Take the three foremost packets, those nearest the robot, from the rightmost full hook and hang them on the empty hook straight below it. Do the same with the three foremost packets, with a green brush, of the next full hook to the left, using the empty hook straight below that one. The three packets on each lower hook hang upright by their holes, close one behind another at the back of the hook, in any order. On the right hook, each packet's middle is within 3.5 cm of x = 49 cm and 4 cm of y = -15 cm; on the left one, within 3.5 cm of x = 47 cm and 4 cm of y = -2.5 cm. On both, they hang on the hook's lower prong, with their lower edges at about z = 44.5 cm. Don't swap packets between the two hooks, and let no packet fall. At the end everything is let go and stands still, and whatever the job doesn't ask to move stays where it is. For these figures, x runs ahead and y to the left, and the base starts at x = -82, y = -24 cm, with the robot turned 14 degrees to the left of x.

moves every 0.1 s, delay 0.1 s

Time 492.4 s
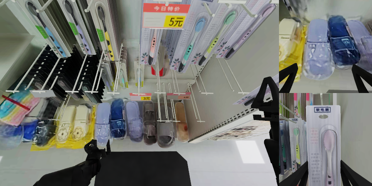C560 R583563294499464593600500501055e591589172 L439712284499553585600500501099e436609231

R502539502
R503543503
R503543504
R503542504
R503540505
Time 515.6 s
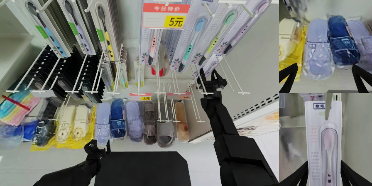C560 R584620354499465594600501502055e583606236 L439712284499553585600500501099e436609231

R504504510
R504503510
R504503508
R504503507
R504503507
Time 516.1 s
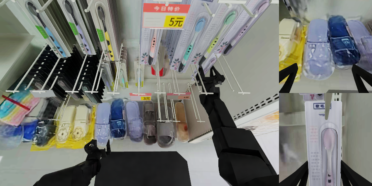C560 R584620359499465594600501502055e583605242 L439712284499553585600500501099e436609231

R504502507
R504502507
R504502503
R504503500
R504503499
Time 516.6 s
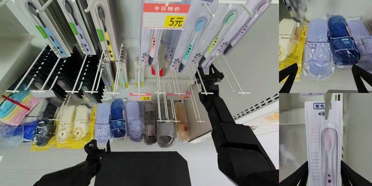C560 R584620362499465594600501502055e583604246 L439712284499553585600500501099e436609231

R504503499
R504503499
R504502499
R503501499
R502501499
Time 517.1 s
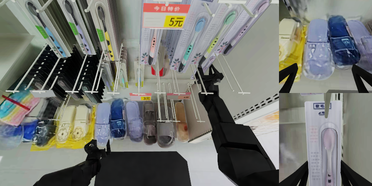C560 R584621362499466594600501502055e583604246 L439712284499553585600500501099e436609231

R502501499
R502501499
R502501499
R502501499
R502500500
R502500500
R502500500
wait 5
R501500500500500500515
R501500500500500500515
R501500500500500500512
hold
hold
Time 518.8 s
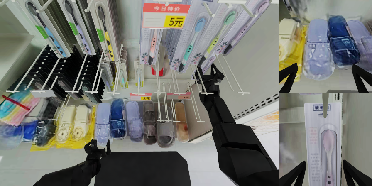C560 R585621362499466594600500502068e584605244 L439712284499553585600500501099e436609231

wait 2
R500500485
R500500470
R500500458
R502497473
R502490478
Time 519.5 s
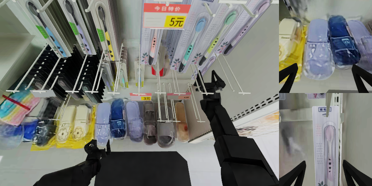C560 R584625349498469595600500502068e584607232 L439712284499553585600500501099e436609231

R502485474503501500500
R502491461
R501498457
R501494461
R501489464
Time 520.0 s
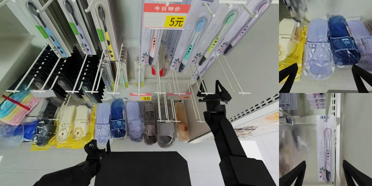C560 R585623335498468595600500502068e584607218 L439712284499553585600500501099e436609231

R501491478
R501493476
R501491471
R501493461
R500498474
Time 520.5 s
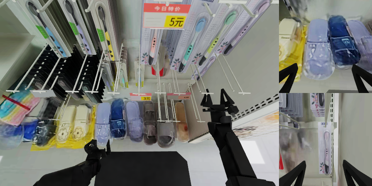C560 R585622321498468595600499502068e584606205 L439712284499553585600500501099e436609231

R500493477
R500488473503500501500
R500492462
R499489460
R499477464
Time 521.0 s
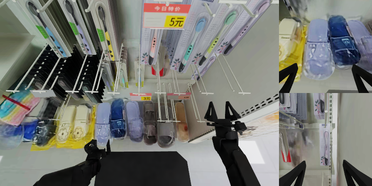C560 R586622304498469595600499502068e584601189 L439712284499553585600500501099e436609231

R497461474503500501500
R496454481
R494440491504501500500
R494434496504501500500
R493429498505501501500
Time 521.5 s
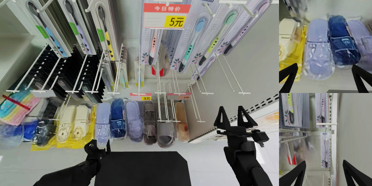C560 R585606297498471596600499502068e584595177 L439712284499553585600500501099e436609231

R493430498505501501500
R493430497505500501500
R494431496505500500500
R494434499504501499500
R494437502504500499500
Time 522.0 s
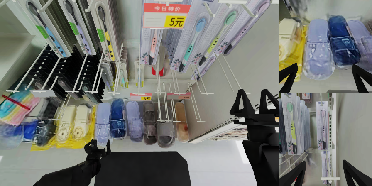C560 R584578297500470595600501500068e584594175 L439712284499553585600500501099e436609231

R493444512505499500500
R495451520506500499500
R495464527505499500500
R494475531504499500500
R494485522503499500500
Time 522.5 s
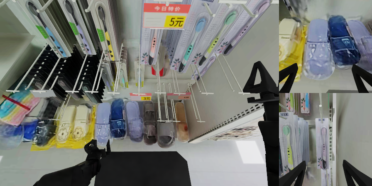C560 R583559307501468595600500499068e587599187 L439712284499553585600500501099e436609231

R497494525
R499502530
R499499534
R499499521
R499501516
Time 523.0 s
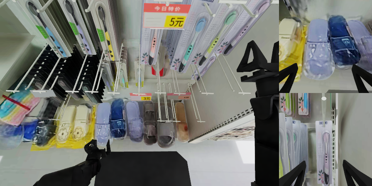C560 R582555320500465594600500500068e589604205 L439712284499553585600500501099e436609231

R499501516
R499498518
R499499515
R499501511
R499501510
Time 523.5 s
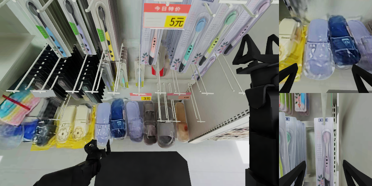C560 R582556326501466594600500500068e589605211 L439712284499553585600500501099e436609231

R499499509
R498499509
R498499509
R498499507
R499499504
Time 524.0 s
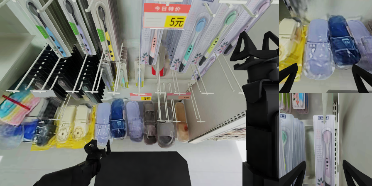C560 R581556330501466594600500500068e589605215 L439712284499553585600500501099e436609231

R499499502
hold
R499499501
R498498501
hold
hold
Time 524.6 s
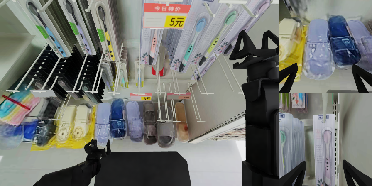C560 R581556331500466594600500500068e589606217 L439712284499553585600500501099e436609231

hold
hold
R500500514500504500500
R499499528500509500500
R497500533500506503500
R495504528500500504500
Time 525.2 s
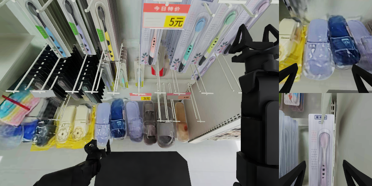C560 R582554338507465593600497491068e587606223 L439712284499553585600500501099e436609231

R499508520
R501506515
R499503509
R499502505
R498503502499500501478
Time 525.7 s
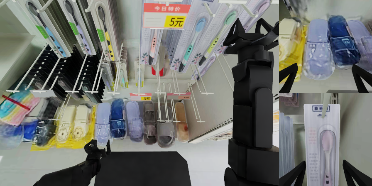C560 R582555345508466594600499491068e585607231 L439712284499553585600500501099e436609231

R498502501500500501478
R498501501500499501488
R498501501500499501492
R498500500500500501492
R499501500500500501492
R499498499
R501495499
R502495489
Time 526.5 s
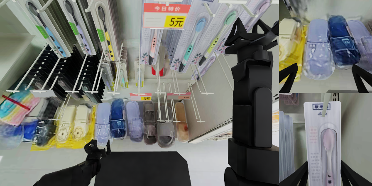C560 R582556346508467594600499491055e585607231 L439712284499553585600500501099e436609231

R503496478
R502497465
R503498459
R502495459
R501495459
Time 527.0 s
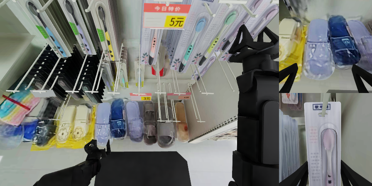C560 R582556335508467594600500492055e585607221 L439712284499553585600500501099e436609231

R501495458
R501495458
R501495458
R500495458
R500495458
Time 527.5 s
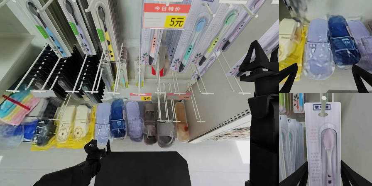C560 R583556317508467594600500492055e585605202 L439712284499553585600500501099e436609231

R500496459
R500497458
R500498461
R501510468
R502520473501499500490
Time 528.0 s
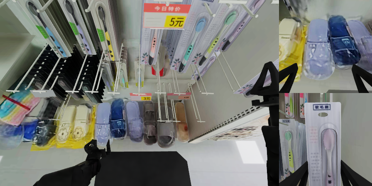C560 R582556299507466594600499492055e584597181 L439712284499553585600500501099e436609231

R503521484
R507531496496501501490e490495487
R505532502e490501496
R508542503498501501490
R505532502
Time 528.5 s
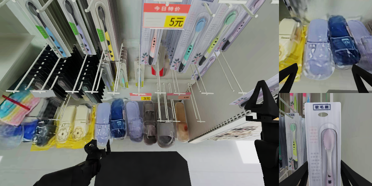C560 R583566294505464593600500494055e581593172 L439712284499553585600500501099e436609231

R503533502497500500490
R502535501499499500490
R503546503497499501490
R503535503496500501490
R503532503497499501490
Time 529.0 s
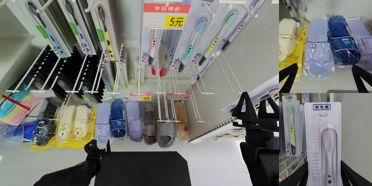C560 R585582295504465594600500496055e581593173 L439712284499553585600500501099e436609231

R502532503
R503543505498499500490
R503532504
R503531503498499500490
R502532503500498499490
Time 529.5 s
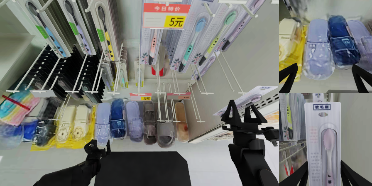C560 R585597296503465594600501497055e581595175 L439712284499553585600500501099e436609231

R503541505498498499490
R504531504497499499490
R505525503497499499490
R503520502
R503520503499498498490
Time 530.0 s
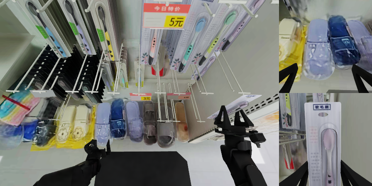C560 R586610297502466594600502499055e581597179 L439712284499553585600500501099e436609231

R503517502
R504514501
R503511501
R502509502
R502508502
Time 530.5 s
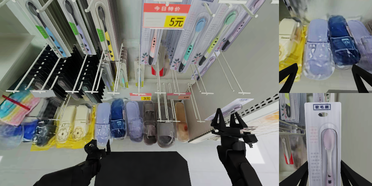C560 R586617298501466594600501499055e582599182 L439712284499553585600500501099e436609231

R502507502
R503508501
R502505501
R502503501
R502500500
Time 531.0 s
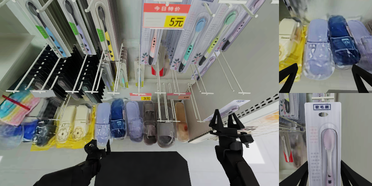C560 R586620298501466594600501499055e582599184 L439712284499553585600500501099e436609231

R502499501
R502499501
R502499501
R502499500
hold
hold
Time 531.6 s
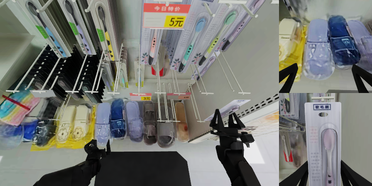C560 R587620298500466594600500500055e583600185 L439712284499553585600500501099e436609231

hold
R501500511
R501501523
R500499529
R500498526
R500502520
R500503518
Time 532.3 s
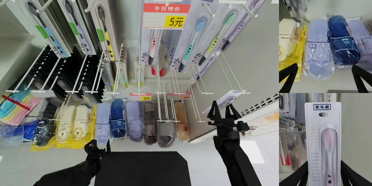C560 R587620308499466594600500501055e584603193 L439712284499553585600500501099e436609231

R500501526
R500500534
R500499532
R500500532
R500503533
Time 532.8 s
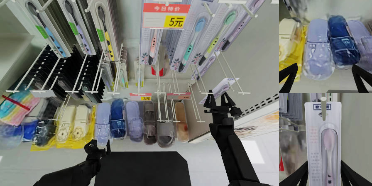C560 R586620322499466594600500501055e584606205 L439712284499553585600500501099e436609231

R500502530
R501499532
R501503533
R501502531
R500500531
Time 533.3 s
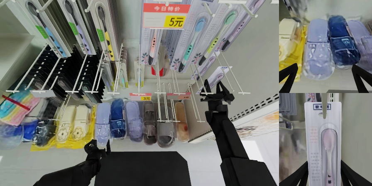C560 R586620338499466594600500501055e584607220 L439712284499553585600500501099e436609231

R500503527
R500502526
R500501519
R500503515
R500504512
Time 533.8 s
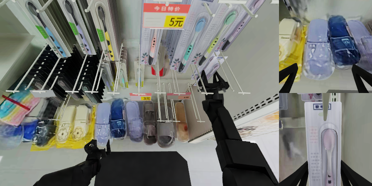C560 R585620350499466594600500501055e584607233 L439712284499553585600500501099e436609231

R500502512
R500501510
R500501509
R500501508
R500500508
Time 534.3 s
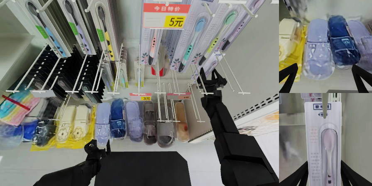C560 R585621355499466594600500501055e584606238 L439712284499553585600500501099e436609231

R500501508
R500501506
R500501503
hold
hold
